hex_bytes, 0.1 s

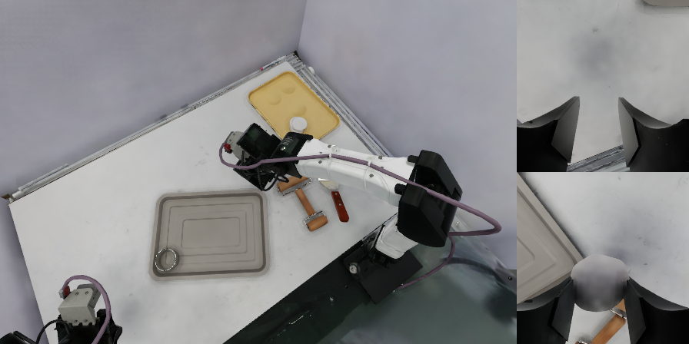R 2 673 252, -37 90 24, 51 -2 86, 51. L -353 652 -143, -2 91 41, 100 0 6, 46. Camera 759, 0 93 36, 100 0 0

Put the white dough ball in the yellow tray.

8449788067A680F8B2B958008008008008008007D0
